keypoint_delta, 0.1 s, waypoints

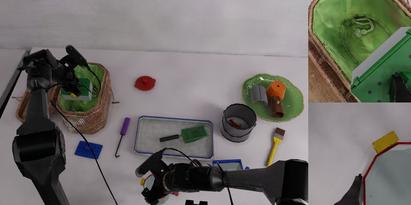R 10 890 373, -30 91 29, 69 0 72, 83. L -269 747 668, 14 89 44, 68 24 -69, 18. Camera 957, 0 78 62, 100 0 0

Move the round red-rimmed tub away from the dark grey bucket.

R497510502527500529470500471 L501492498488493517513501492
